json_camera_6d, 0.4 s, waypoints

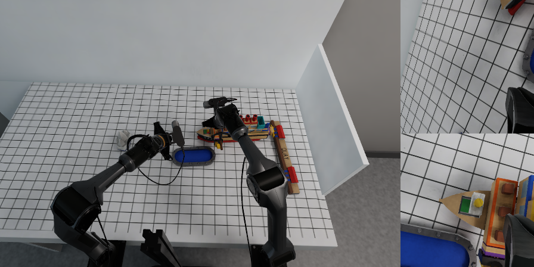R 69 -43 1023, -14 8 99, 97 -18 15, 0. L -129 19 966, 17 -10 98, 29 96 5, 0. Camera 988, 2 -54 -84
{"right": {"position": [0.069, -0.043, 1.023], "rotation": [-0.185, -0.981, 0.050, 0.973, -0.176, 0.147], "gripper": 0.000}, "left": {"position": [-0.129, 0.019, 0.966], "rotation": [0.944, -0.271, -0.189, 0.285, 0.957, 0.050], "gripper": 0.000}}

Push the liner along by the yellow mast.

{"right": {"position": [0.065, -0.045, 1.027], "rotation": [-0.185, -0.982, 0.032, 0.973, -0.179, 0.143], "gripper": 0.000}, "left": {"position": [-0.129, 0.019, 0.966], "rotation": [0.944, -0.271, -0.188, 0.285, 0.957, 0.050], "gripper": 0.000}}
